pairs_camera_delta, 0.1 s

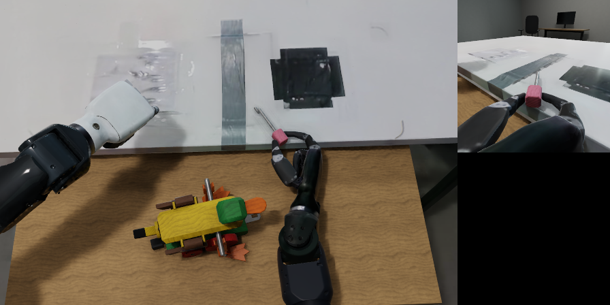R 104 -28 994, -62 -63 46, 78 -58 26, 21, tips 0 104 169, 1 144 186, -13 98 116, -31 103 119, -51 105 116. L -160 -48 890, 18 23 96, 73 -68 2, 33, tips 37 90 175, 37 141 185, 37 94 119, 53 96 115, 70 102 112. Camera 905, 0 -42 -91

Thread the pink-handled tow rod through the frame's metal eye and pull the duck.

R: position x=+1 y=+0 z=-10 rotation rx=+0.0 ry=-0.1 rz=-0.1 grip=-21 index index_x=+0 index_y=+0 index_z=+0 | L: position x=+0 y=+0 z=+0 grip=+6 thumb thumb_x=+0 thumb_y=+1 thumb_z=+0 middle middle_x=+0 middle_y=+0 middle_z=+0 little little_x=+0 little_y=+0 little_z=+0
